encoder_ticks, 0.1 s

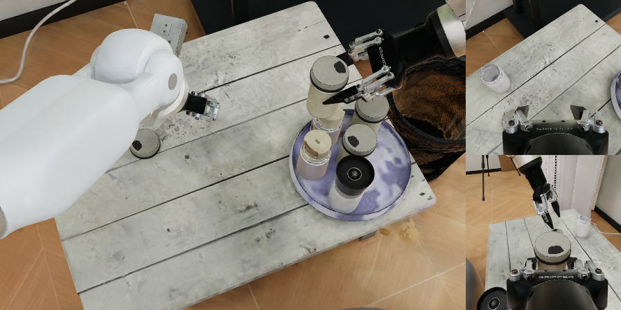R joints -15 27 -22 90 44 -22 -58, 525 -172 525, 25 78 -57, 95 -30 0, 51. L joints -40 -64 92 -82 -121 41 -13, 613 25 456, 33 -27 -90, -63 -78 0, 73. Camera 123 156 1265, 42 -18 -89, -39 -92 0
1883,2352,1795,3074,2551,1797,1388,51,1597,1316,3096,1111,676,2514,1895,73

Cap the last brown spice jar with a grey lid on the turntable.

1854,2295,1807,3106,2574,1824,1389,10,1590,1311,3154,1159,768,2514,2031,74
